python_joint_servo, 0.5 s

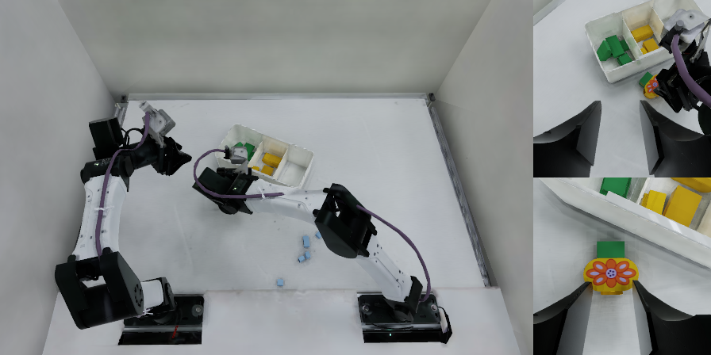R joints 63 133 109 -38 43 52, 329 123 67, 76 -1 -65, -1 -100 1, 40. L joints 12 74 62 -27 55 34, 346 252 243, 61 -71 -36, -75 -66 2, 41. Camera -173 42 969, 52 -1 -86, -1 -100 0
right.servo_j([1.095, 2.327, 1.908, -0.672, 0.750, 0.905])
right.gripper.move(0.040)
left.servo_j([0.217, 1.291, 1.080, -0.478, 0.966, 0.586])
left.gripper.move(0.041)

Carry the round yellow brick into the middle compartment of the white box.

right.servo_j([1.095, 2.334, 1.907, -0.673, 0.753, 0.909])
left.gripper.move(0.040)
